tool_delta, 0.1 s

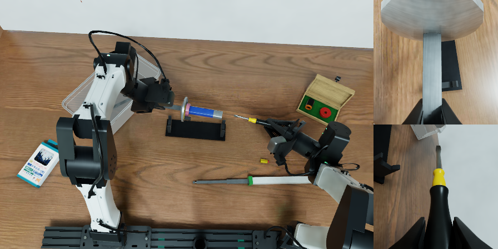R 262 776 346, -72 23 65, 12 -89 44, 24. L -65 779 409, 59 80 -1, -19 13 -97, 14. Camera 933, 1 91 41, 100 -2 0

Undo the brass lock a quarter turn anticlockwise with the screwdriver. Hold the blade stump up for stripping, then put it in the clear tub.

R482483497505493527487 L500500500500500500486
